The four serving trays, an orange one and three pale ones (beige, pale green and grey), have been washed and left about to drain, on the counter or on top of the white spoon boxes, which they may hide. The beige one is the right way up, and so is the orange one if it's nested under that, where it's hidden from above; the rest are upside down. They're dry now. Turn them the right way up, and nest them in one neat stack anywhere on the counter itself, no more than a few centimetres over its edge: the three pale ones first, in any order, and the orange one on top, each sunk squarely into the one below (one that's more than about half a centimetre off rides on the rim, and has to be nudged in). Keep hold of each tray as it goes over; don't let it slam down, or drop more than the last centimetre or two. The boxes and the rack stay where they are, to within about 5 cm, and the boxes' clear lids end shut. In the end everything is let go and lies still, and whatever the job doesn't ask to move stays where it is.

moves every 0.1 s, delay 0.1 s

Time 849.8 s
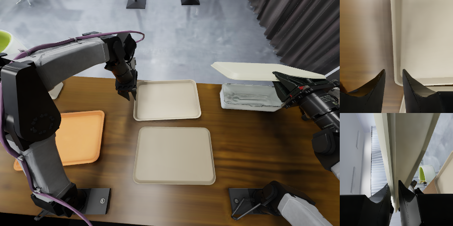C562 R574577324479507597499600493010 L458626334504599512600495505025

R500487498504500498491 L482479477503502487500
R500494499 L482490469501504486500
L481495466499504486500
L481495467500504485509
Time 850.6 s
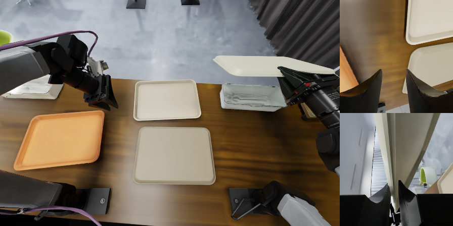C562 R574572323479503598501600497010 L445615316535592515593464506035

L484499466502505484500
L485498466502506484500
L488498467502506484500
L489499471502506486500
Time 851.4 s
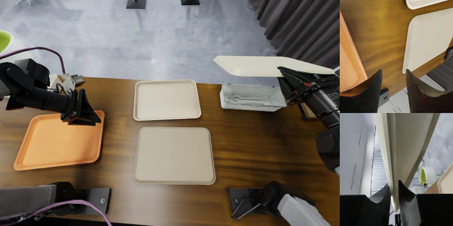C562 R574572323479503598501600497010 L435612300560578516579439504035

L496502486502503494500
L496502487502503495500
L496503487501503495500
L497503487501503496500
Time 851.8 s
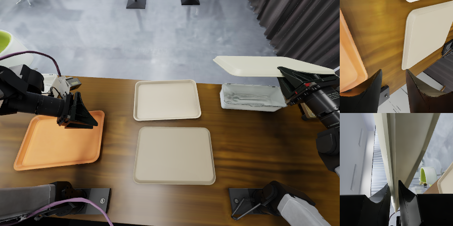C562 R574572323479503598501600497010 L433612297564575516576435502035

L497503488501502496500
L498503490501502497500
L499503492501502498500
L500503493
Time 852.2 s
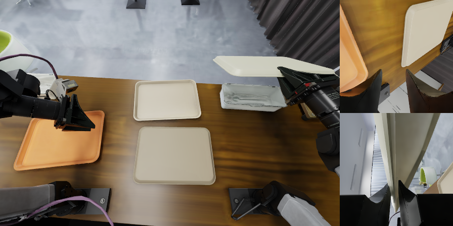C562 R574572323479503598501600497010 L432611295567573516573432501035

L501504493
L501504493
L501504494
L501504494
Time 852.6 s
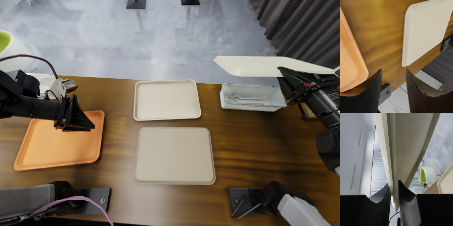C562 R574572323479503598502600497010 L432612294567572516573432500035

L500503496
L500501497
hold
hold
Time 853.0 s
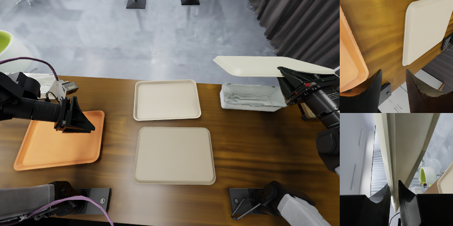C562 R574572323479503598502600497010 L432612293568572515573432500035

hold
hold
R500500500503500489491
R500500500505500477491
R500500500510500456491
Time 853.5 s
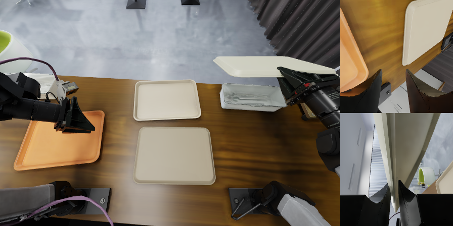C562 R574573323479504598506600498010 L432612293568572515573431499035

R501499500514500439491
R501498500518500427491
R501499501519500421491
R504500502519501418491
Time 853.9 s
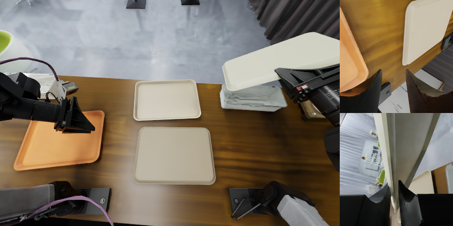C562 R574573323478504597557581510010 L432612293568572515573431499035

R506501503519501417491
R509500503520502417491
R509499503520503417491
R510499503518503426491
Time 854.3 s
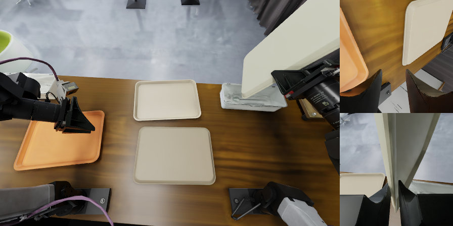C562 R574573323476503597596513524010 L432612293568572515573431499035

R511502503515504435491
R499512502507504454491
R483522501501504469491
R473531500496504479491
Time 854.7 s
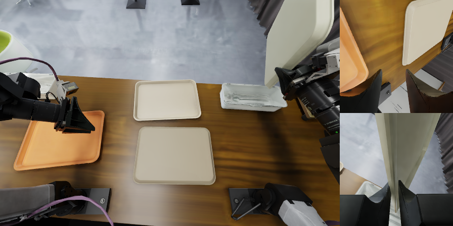C562 R572569324475501597585453522010 L432612293568572515573431499035

R474538500493506483491
R480540500492508486491
R480541501491509487491
R479543501491509487491
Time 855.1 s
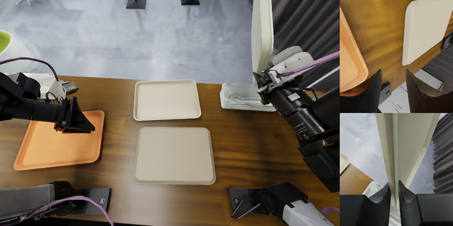C562 R559573323472506596575440526010 L432612293568572515573431499035

R476543501491509486491
R488536501493509489491
R488534500494508489491
R483531499495508489491
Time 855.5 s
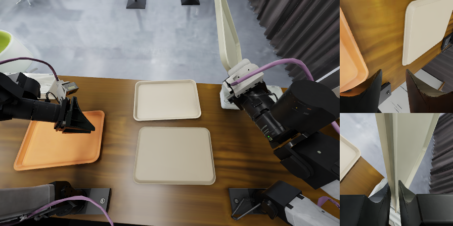C562 R548581323475515596569433529010 L432612293568572515573431499035

R476533498494506488491
R474533499493506487491
R474525500495507487491
R474517501497506489491
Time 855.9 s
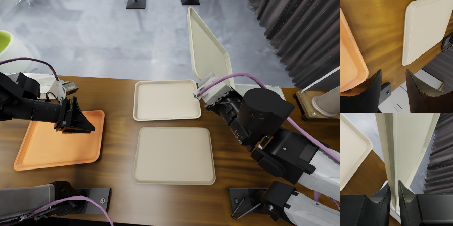C562 R537591322478526594559427534010 L432612293568572515573431499035

R473515501497506488491
R473517500497506487491
R478517500497506489491
R479519499496506488491
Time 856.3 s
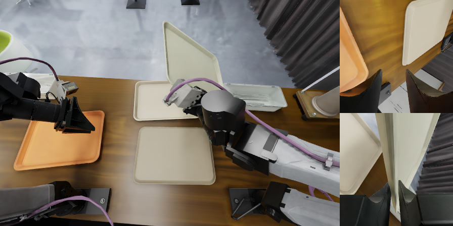C562 R525595322481532593550422537010 L432612293568572515573431500035

R477520499496506487491
R473522499495506486491
R473525499495506485491
R477525499496506486491
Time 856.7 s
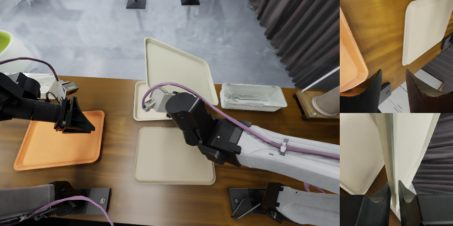C562 R515601321486541590536417543010 L432612293568572515573431500035

R481523499497506486491
R483522499496506486491
R484521499496506485491
R485520499497506486491
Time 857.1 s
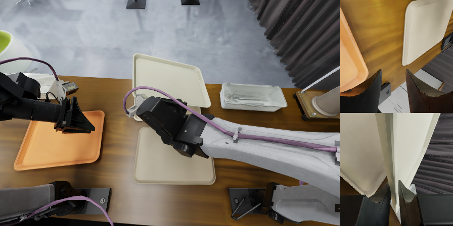C562 R506608321494551586522416550010 L432612293568572515573431500035

R486520499498505486491
R488519499498505485491
R489518499498505484491
R492519499498505484491
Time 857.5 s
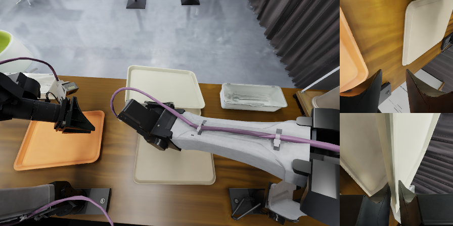C562 R499614321503558582508419557010 L432612293568572515573431500035

R495519500499505485491
R500519500500504487491
R504519500502504490491
R506519499503504492491
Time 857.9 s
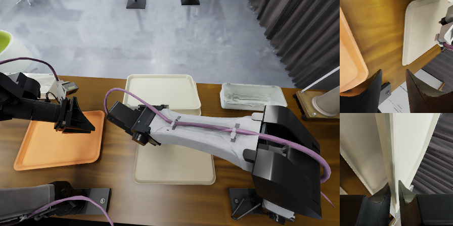C562 R495619321511562577498422563010 L432612293568572515573431500035

R507518499504504493491
R508515499504503494491
R508513499505503495491
R509514499505503495491
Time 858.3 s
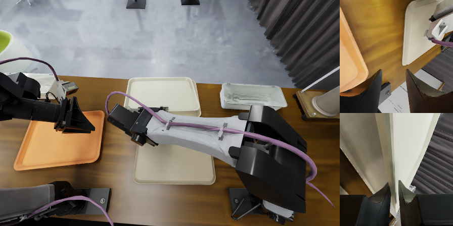C562 R495622321512563577498423563010 L432612293568572515573431500035

R511517498504503493491
R513519497503503492491
R514522496503503491491
R515519496503503491491
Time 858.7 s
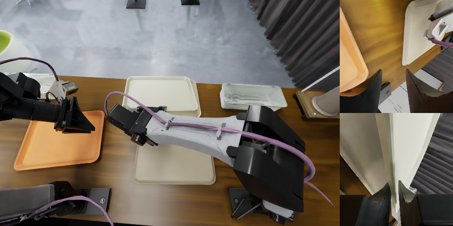C562 R493623321511562578499422562010 L432612293568572515573431500035

R516517496503503491491
R516516495503503491491
R516516495503503491491
R516516495503503491491
R516516495503503491491
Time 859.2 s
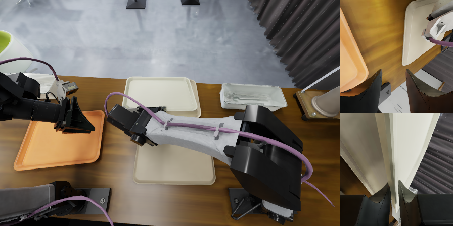C562 R493624321511562578499422562010 L432612293568572515573431500035

R514513496502503493491
R509506499502503496491
R504500500502502499491
R502499500
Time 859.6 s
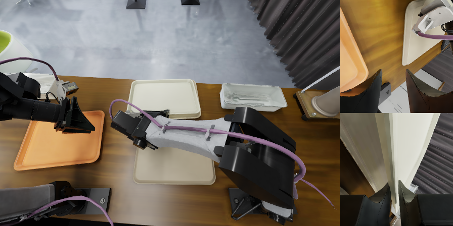C562 R497627320516560579496421561010 L432612293568572515573431500035

R502500500
hold
hold
hold
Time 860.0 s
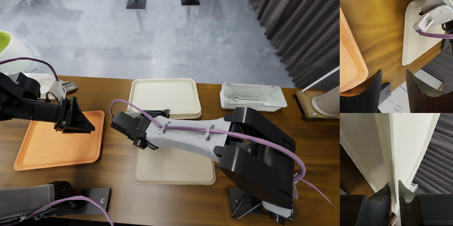C562 R497627320517559579496420560010 L432612293568572515573431500035

hold
R501501501500500499491
R502503503501499498491
R502504504
R503504505
R502503505
R501502504
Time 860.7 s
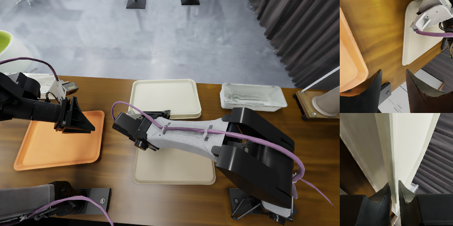C562 R498629320517558579495420560010 L432612293568572515573431500035

R500501504
R501500504
R501499504
R501499504
R500499504
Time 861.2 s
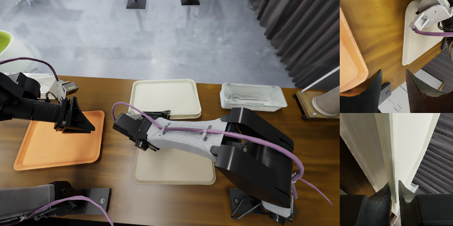C562 R498629320517558580494420560010 L432612293568572515573431500035

R500499503
R500500502
hold
hold
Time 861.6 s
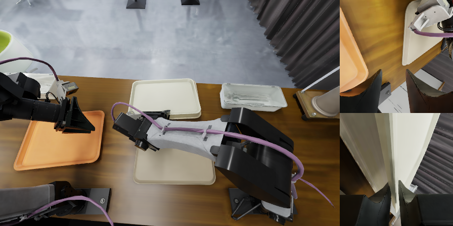C562 R497629321517558580493420559010 L432612293568572515573431500035

hold
R501500501501501500491
R502500501502501500491
R502499501503502500491
R503499501503502500491
R503499501
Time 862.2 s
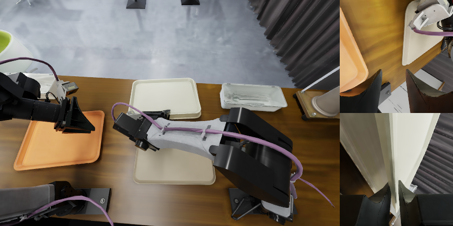C562 R497629321517556581493419558010 L432612293568572515573431500035

hold
hold
hold
hold
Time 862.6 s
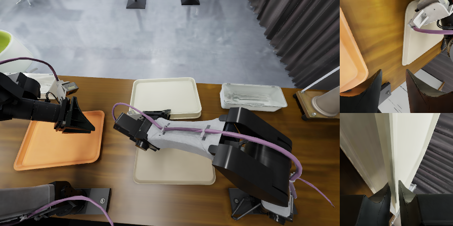C562 R498629321518555581493418557010 L432612293568572515573431500035

hold
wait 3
R499498500
R499497501
R499496502500500500508
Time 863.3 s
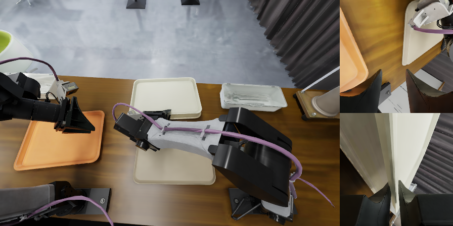C562 R498629321518555581494418557010 L432612293568572515573431500035

R499495502
R499496499500500500515
R499497496500500500514
R498500490499499500510
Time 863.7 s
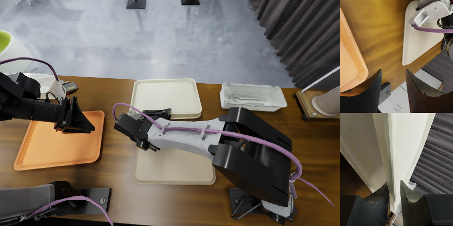C562 R499628322519554582494417556020 L432612293568572515573431500035

R498504485
R499504479
R498503474497498501500
R501493471496499504506
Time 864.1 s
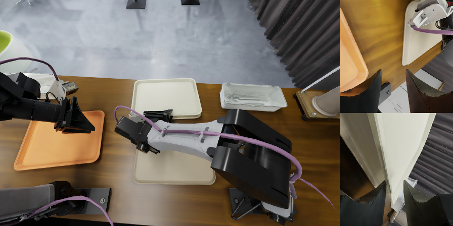C562 R500629319521553582493417555025 L432612293568572515573431500035

R505483470495501507506
R512472474492504514506
R515467478490507520500
R520471479485509523505
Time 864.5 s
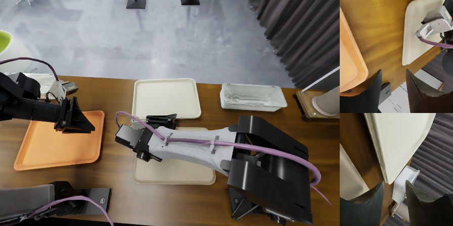C562 R505624311523555580496418558032 L432612293568572515573431500035

R523477479482509525500
R527490480480510525500
R528497478479510525500
R526506476478509524500
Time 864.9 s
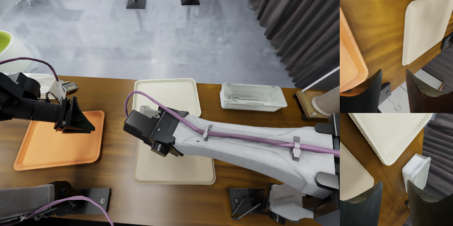C562 R515615308519567572520426564036 L432612293568572515573431500035

R525510474477509524500
R522511474477508524500
R519511474477508524500
R516510474478507524500 L510502500500501500500
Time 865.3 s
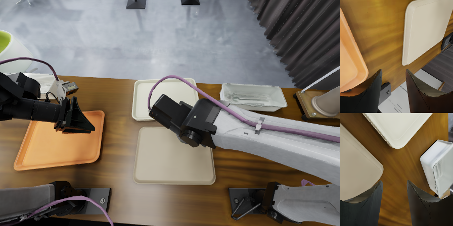C562 R527616304513580558543443570036 L432612293568572515573431500035

R513509474478506524500 L520503500500502500500
R511508474478506525500 L533505499499503499500
R509507475478506526500 L540505498499503499500
R507506475478506527500 L541505497497502498500
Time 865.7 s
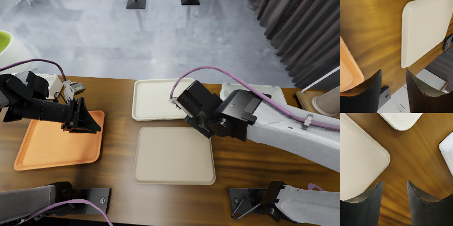C562 R536618300503590544562464569036 L438614293568572514573432496035

R505505475479505527500 L539503497496502498500
R502504474479505527500 L537503497496501498500
R500503474479505528500 L536504497496502499500
R495503476480504528500 L533504496496502499500
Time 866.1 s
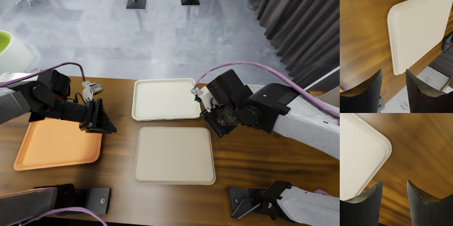C562 R544620297490595531577488562036 L451616293569572511573432491035

R491503478481503528500 L531504497496502500500
R485505480481503528500 L527506497497502500500
R481507482482504529500 L524509498497502501500
R478509484482504530500 L516515498496502502500
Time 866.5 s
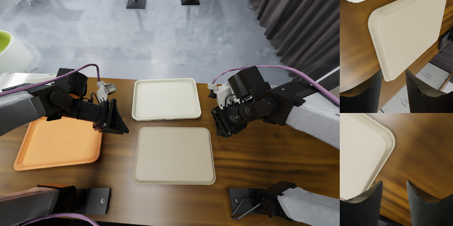C562 R547623294474595519585513552036 L461616292570571507571431488035

R477510485481505530500 L511520498496503502500
R476509485480506530500 L506525497496503502500
R476506487481507530500 L504526497497504502500
R477500488486503525500 L503520497497503502500
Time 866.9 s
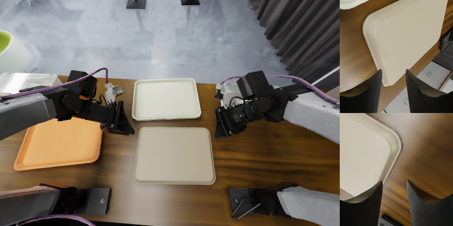C562 R546629293457590509585537538036 L464620292571571505570430487035

R478497488487503524500 L503519498498504502500
R479496490488504524500 L503518498499505502500
R482497491489503522500 L502517498500505502500
R482496490490502520500 L502516497500505502500
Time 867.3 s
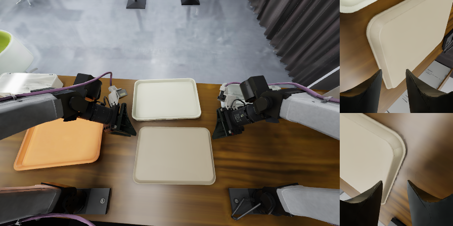C562 R544632292445584504581552526036 L465623292570571502571430487035

R482494492492501519500 L502516498500505501500
R483495492493501518500 L503517497500505501500
R485494492494501516500 L502515497499504501500
R485494492495500514500 L502514496499504501500
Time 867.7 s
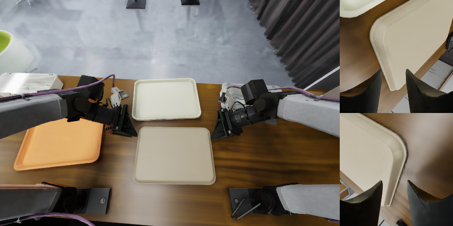C562 R542634291439579502578560520036 L465626292570571501570431485035

R485495493496499513500 L503514497499503501500
R486494494496498512500 L503513497499503501500
R487493493496498511500 L502510497499503501500
R488491494497498511500 L502509497
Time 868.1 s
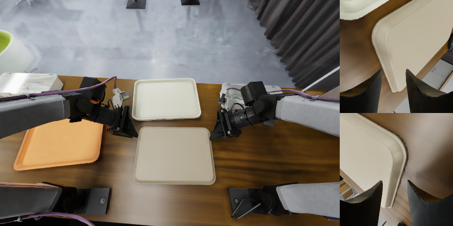C562 R542635291437577502576562518036 L465628292570571500570431484035

R488490494498498511500 L502508497
R488490494498498511500 L502508497
R488490494498498510500 L501508497
R489491494498498509500 L501507498
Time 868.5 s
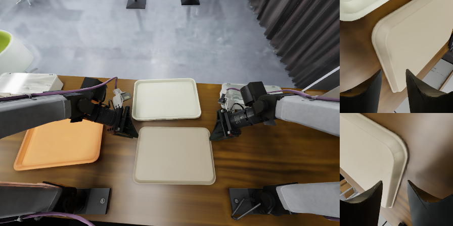C562 R541634291435576501575563518036 L466628292570571499570431484035

R491493495498498508500 L500504499
R493495496498499506500 L500502500
R495496497499499504500
R497498498
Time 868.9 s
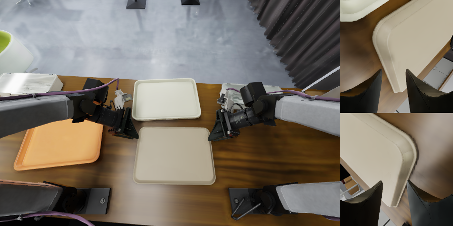C562 R539633290431572500571568517036 L466630291570572498570431483035

hold
hold
hold
hold
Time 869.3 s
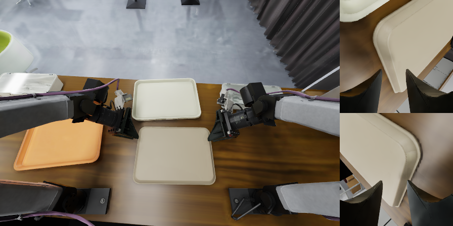C562 R538632289430571499570569517036 L466630291570572498570431483035

R499508500 L501508500
R499516500 L502516500
R497517500 L503517498
R496514500 L504513496
R493508501 L506506498
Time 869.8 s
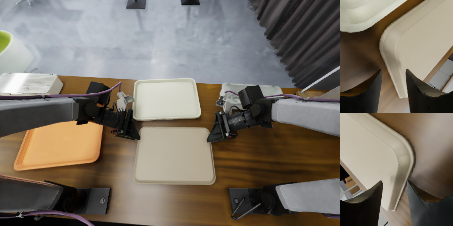C562 R538636289429571500570570517036 L466634292570572498570431481035

R491505500 L508502498
R492504499 L507501497497498501500
R491503498 L508500497
R490500498 L510497497
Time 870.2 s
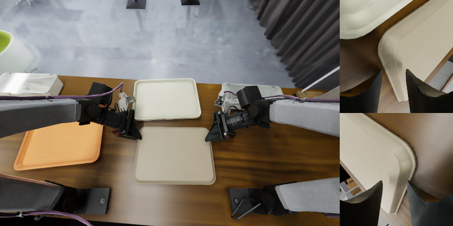C562 R537637290429570501570570516036 L468635292570572499571431483035

R488497498 L511494496
R487494498 L512491496
R487490498 L513487496
R487487498500498502500 L513483497500502497500
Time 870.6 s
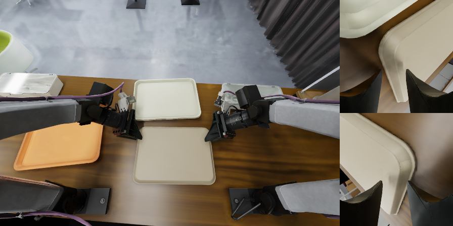C562 R537637290432573501572567515036 L468635292567574500573434484035

R487483499500498503500 L513479497499502496500
R487478501501498504500 L513475498499502495500
R487474505502499505500 L513470502501501494500
R488468510505499506500 L513465507503501493500
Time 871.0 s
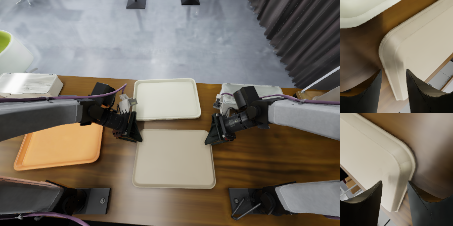C562 R537636286434575496574566513037 L468635289564576496575436485035

R488465514506500506500 L513461510504500492500
R488463514506500506500 L513460510504500492500
R488463514506500506500 L512459509504500492500
R488464514506499506500 L512459508504500492500
